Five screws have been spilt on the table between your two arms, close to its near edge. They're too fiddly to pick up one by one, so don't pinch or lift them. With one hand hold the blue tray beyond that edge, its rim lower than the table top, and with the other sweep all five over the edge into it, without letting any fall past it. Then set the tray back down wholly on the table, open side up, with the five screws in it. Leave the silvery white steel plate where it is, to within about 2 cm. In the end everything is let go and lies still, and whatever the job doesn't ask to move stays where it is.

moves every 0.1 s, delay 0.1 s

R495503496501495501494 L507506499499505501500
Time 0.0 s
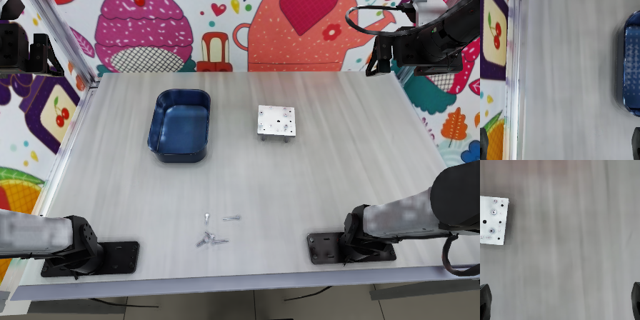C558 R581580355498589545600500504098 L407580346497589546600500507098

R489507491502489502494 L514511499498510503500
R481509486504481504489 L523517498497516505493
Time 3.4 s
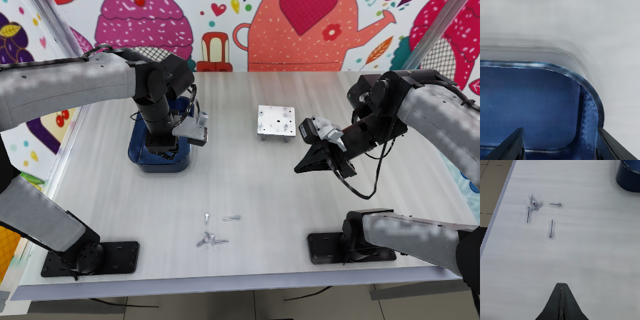C558 R534611314425564483481504598000 L461633340500600506505506400048

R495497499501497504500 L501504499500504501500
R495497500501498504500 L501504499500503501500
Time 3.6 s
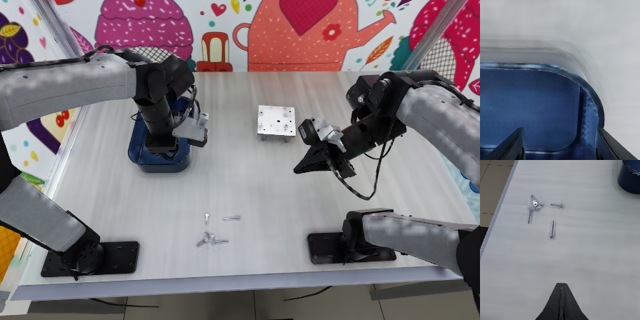C558 R534611314425564482480503598000 L461634340500600506504506400048

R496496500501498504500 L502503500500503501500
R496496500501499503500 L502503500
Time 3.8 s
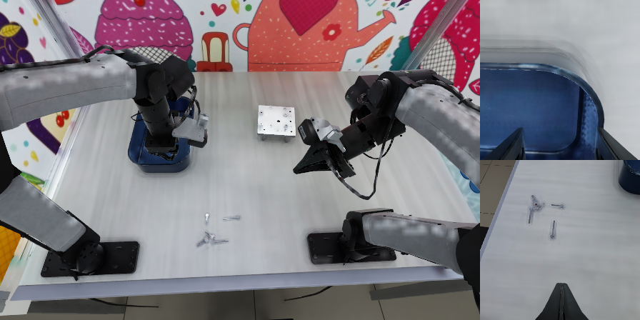C558 R534611314425564482479503598000 L461634340500600506503506400048

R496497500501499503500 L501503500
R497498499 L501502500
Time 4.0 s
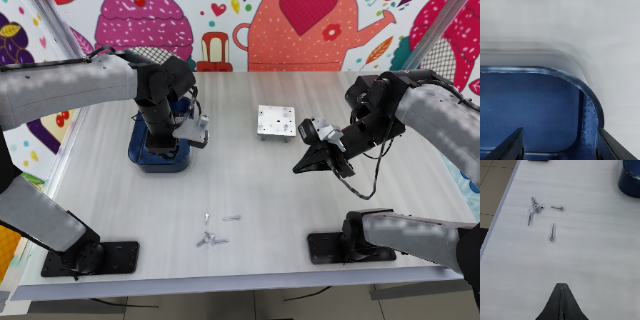C558 R533611314424562482479502598000 L461634340500600506502506400048

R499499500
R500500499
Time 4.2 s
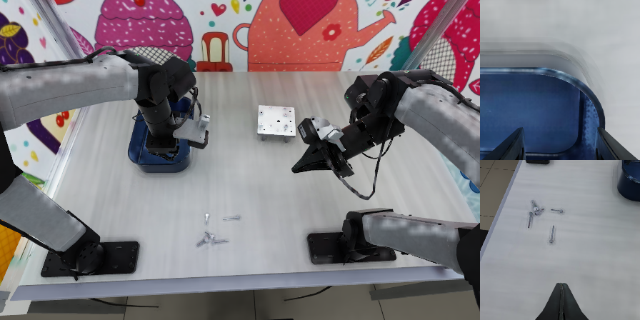C558 R533610314423562482478502598000 L462634340499600506501506400048

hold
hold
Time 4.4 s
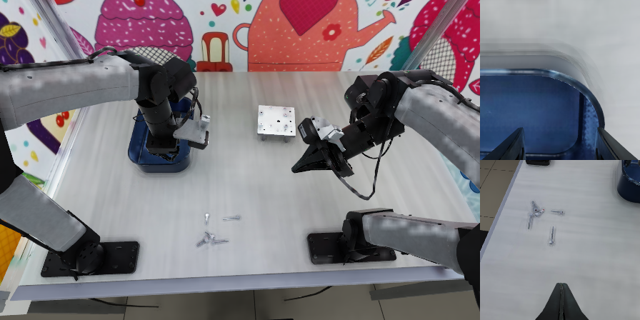C558 R532610314423561482478502598000 L462635340499600506501506400048

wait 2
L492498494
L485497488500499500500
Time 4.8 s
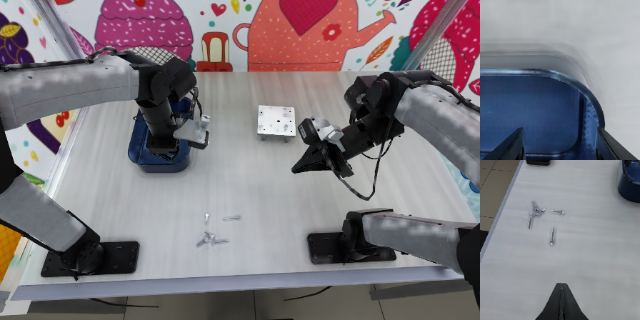C558 R533610313423561482478502598000 L461635339499600505501505400048

L475497482501498499495
L469494480503497498495
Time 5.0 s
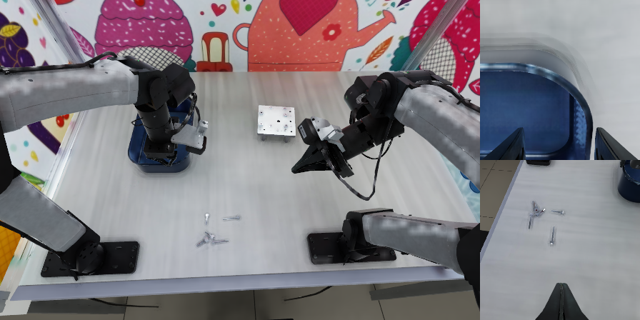C558 R533610313423561482478502598000 L458637335497600503500503400046

L474493487503497498500
L486509496503499498500
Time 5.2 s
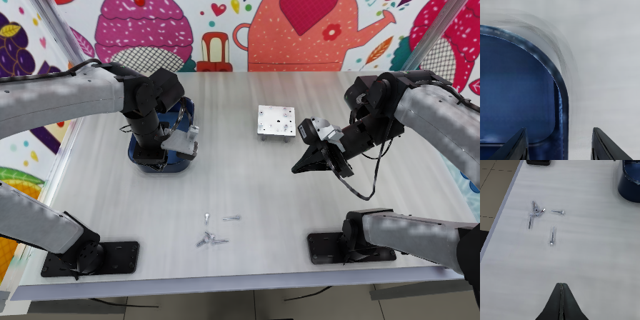C558 R533610313423561482478502598000 L453636332498600504502504400044

L495525503
L495523501
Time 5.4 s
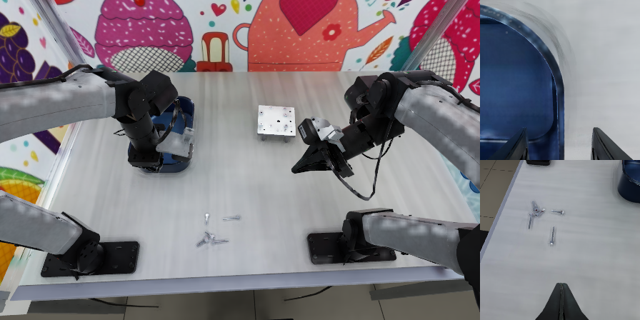C558 R533610313423561482478502598000 L453640333500600507501507400044

L494520499499498500494
L496519501499498500494
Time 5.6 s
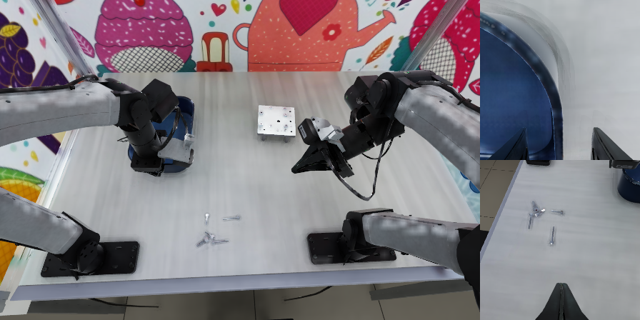C558 R533610313423561482478502598000 L452644332499600507501507400041

L496515501499498500489
L496510501499498500492
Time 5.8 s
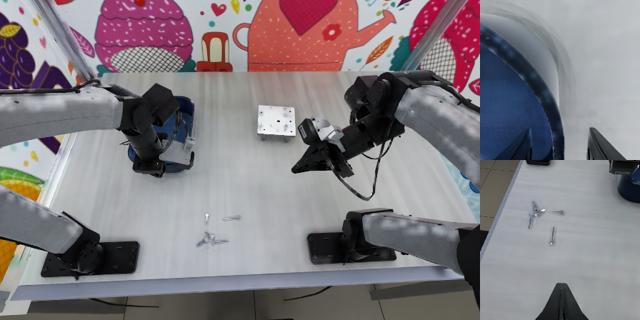C558 R533610313423561482478502598000 L452647332499600506501506400034

L497503502500498499466
L497500502500498499470
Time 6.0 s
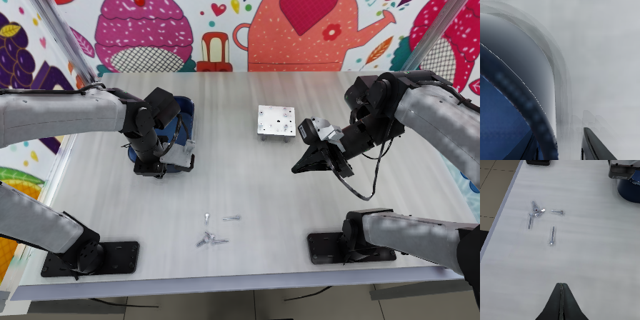C558 R533610313423561482478502598000 L452648333499600506501506400010

L497499501500498500491
L497499501
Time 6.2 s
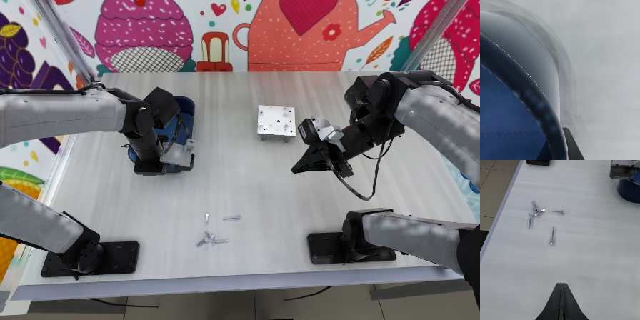C558 R533610313423561482478502598000 L452648333499600506502506400003

L497499501
L497499501
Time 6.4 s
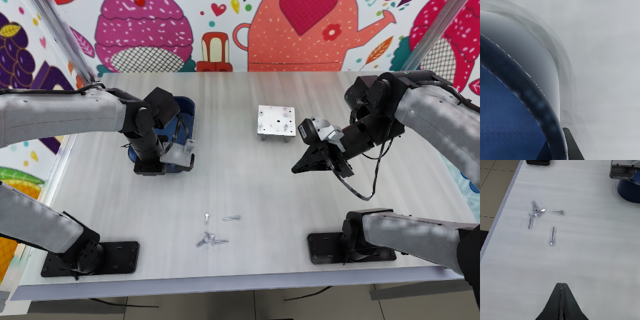C558 R533610313423561482478502598000 L452648333499600506502506400003

L497490501
L498481500
L500464502501499499498
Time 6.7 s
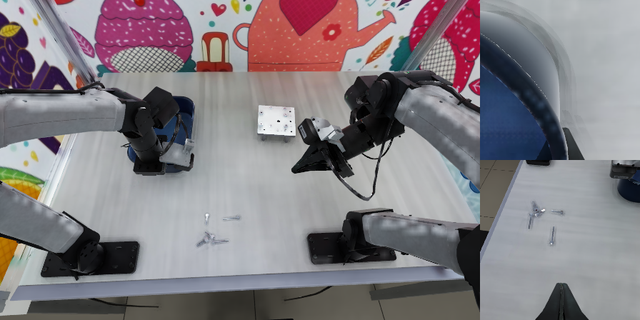C558 R533610313423561482478502598000 L451647332498600505502505400003

L502450505504499498498
L506449511507499496498
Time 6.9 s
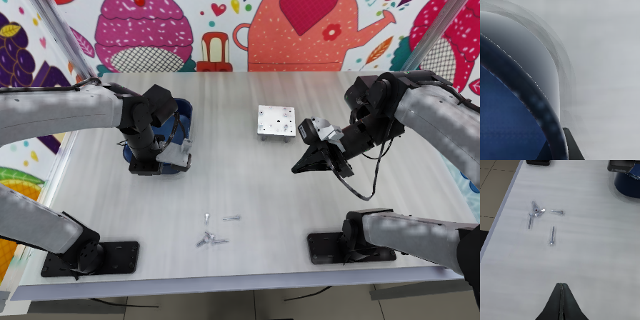C558 R533610313423561482478502598000 L450644330496600501502501400003

L509452517510499495498
L508466516509499496498
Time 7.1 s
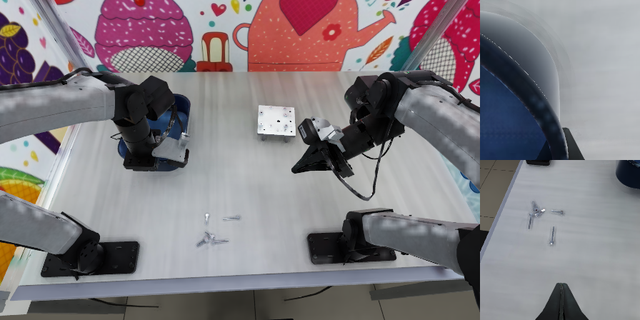C558 R533610313423561482478502598000 L450636330496600502502502400003

L506477512507499496498
L506482511507499497498
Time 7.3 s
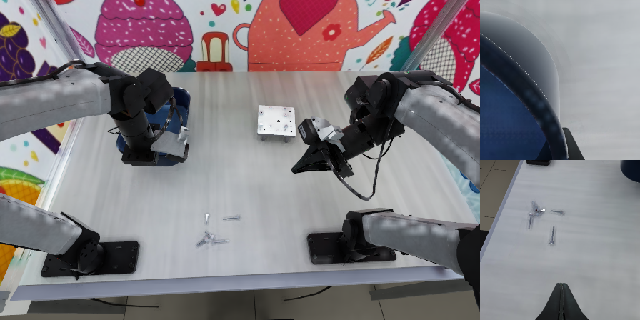C558 R533610313423561482478502598000 L450635331497600503502503400003

L506483511506499497498
L506483511507499497498
L506483511507499496498
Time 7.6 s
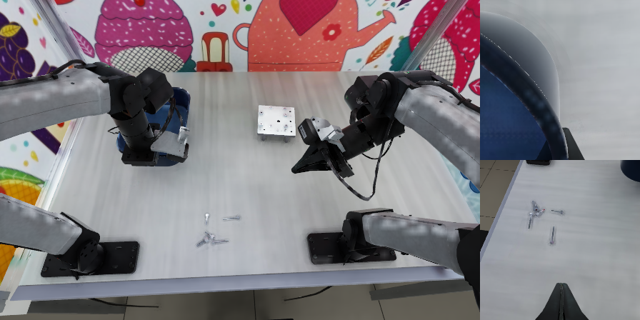C558 R533610313423561482478502598000 L450634331497600503502503400003

L505486508505500497498
L503491506503500498498
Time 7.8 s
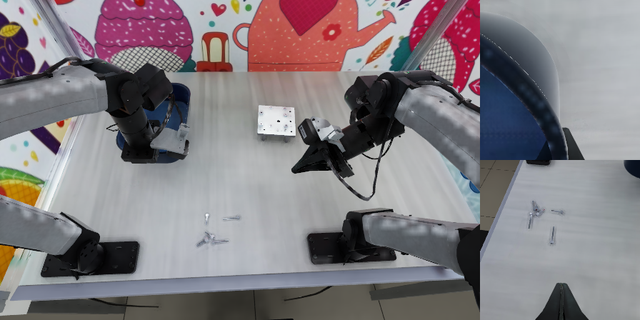C558 R533610313423562482478502598000 L451631332499600507502507400003

L501496503
L500500500
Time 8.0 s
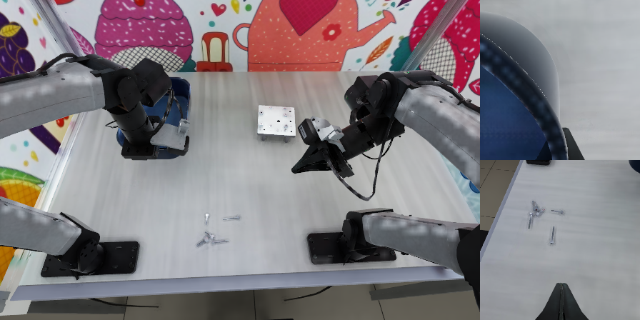C558 R533610313423562482478502598000 L452631333499600508502508400003

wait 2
L503500490500505500498
L506500481500510500498
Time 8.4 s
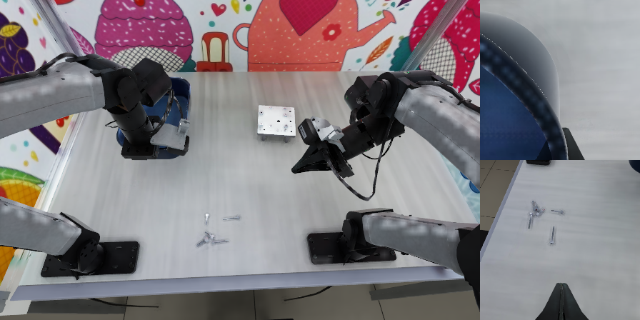C558 R533610313423562482478502598000 L452630333500600508502508400003

L510501469500518500498
L512506458498524502498
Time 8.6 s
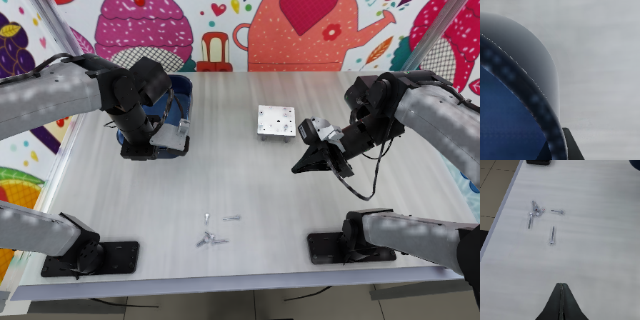C558 R533610313423562482478502598000 L453628331501599510498510401003

L511510452497527503498
L511511451497527503498
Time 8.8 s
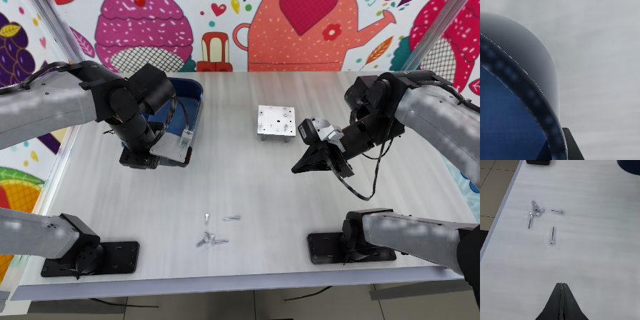C558 R533610313423562482478502598000 L457628323503599511482511402003

L510511453497527503498
L510511453497527503498
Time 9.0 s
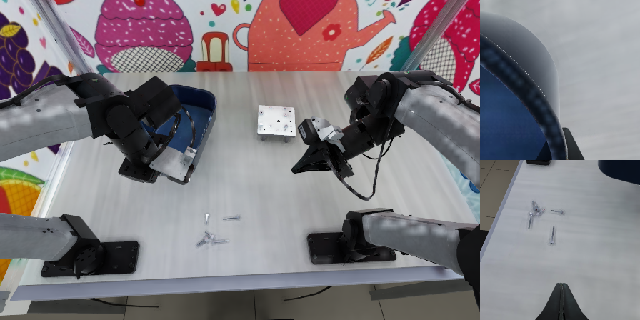C558 R533610313423562482478502598000 L460628316505599511468511406003

L509511453497525503498
L509511453497523503498
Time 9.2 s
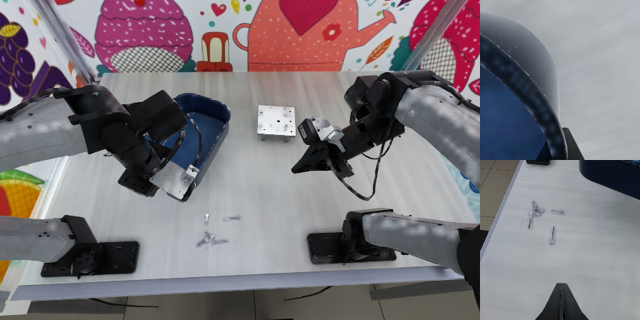C558 R533610313423562482478502598000 L462628309506599510455511411003

L505511461497518504498
L505511462498516504498
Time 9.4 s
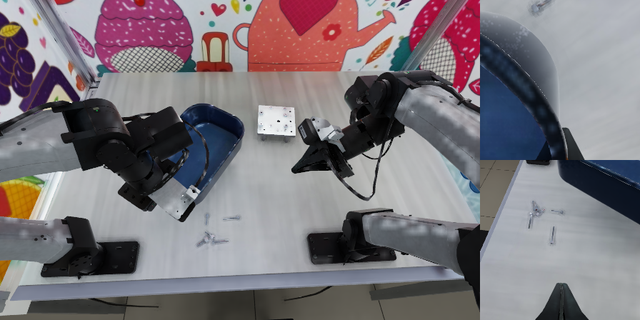C558 R533610313423562482478502598000 L464628305507599509446512416003

L505511459498516504498
L503511464498514504498
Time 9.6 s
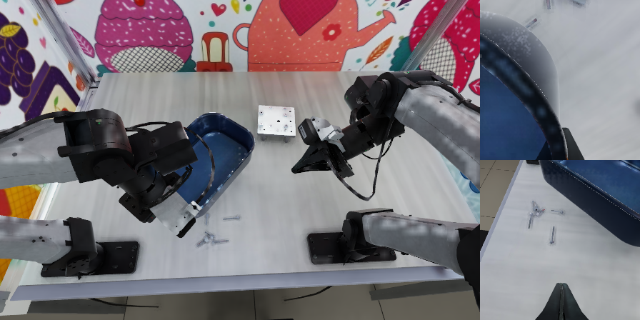C558 R533610313423562482478502598000 L468628297508599508436511424003

L502511463498514504498
L502512460499516505498
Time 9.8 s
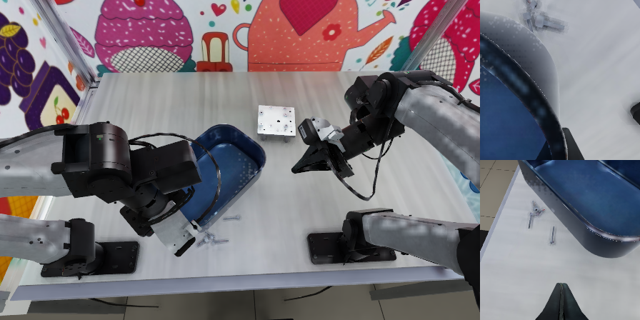C558 R533610313423562482478502598000 L469627292509599507430512430003

L500512465499514505498
L497512465499515505498
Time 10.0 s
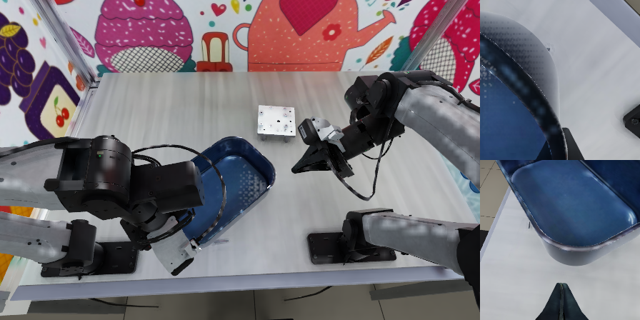C558 R533610313423562482478502598000 L471627285510599506423511438003

L497512462500516505498
L496512469500514505498
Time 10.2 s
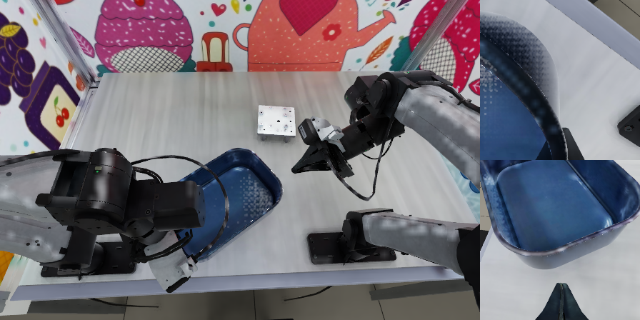C558 R533610313423562482478502598000 L472628279511599504417511446003

L494511469501515505498
L494510465501517504498
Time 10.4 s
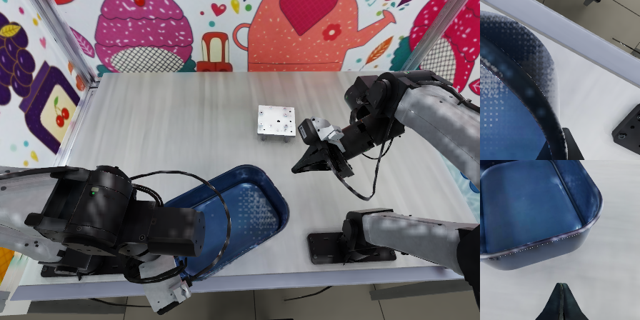C558 R533610313423562482478502598000 L472628274510599503413511452003

L494510473501514504498
L493509472501514504498
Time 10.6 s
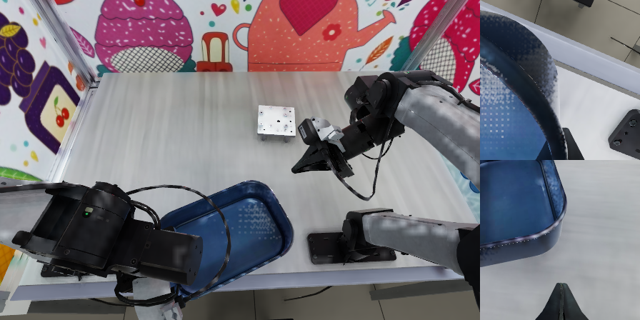C558 R533610313423562482478502598000 L471628268510599502408510462003

L493508467501517503498
L494508472501514503498
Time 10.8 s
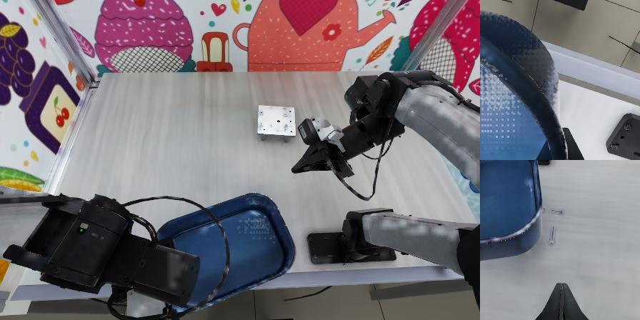C558 R533610313423562482478502598000 L470629265509600502406509468003

L495506471501515502498
L496505465501517501498
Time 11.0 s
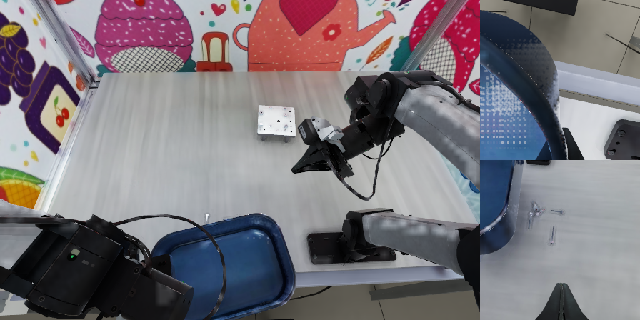C558 R533610313423562482478502598000 L468629259508600502403508478003

L498504470501515500498
R493504501500499501514 L501503468501509500498
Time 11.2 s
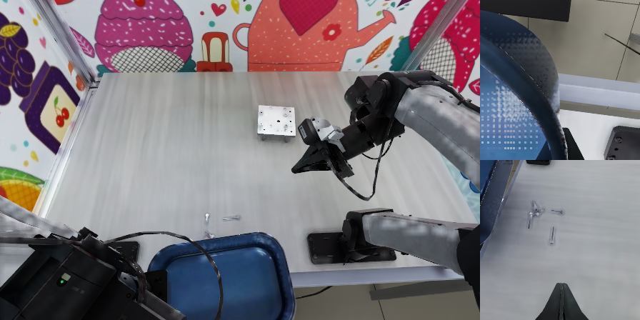C558 R533610313423562482478502598000 L467630253508600501401508489003

R486507502500498502509 L502503464501505500498
R484508500497499502506 L503503463501503500498
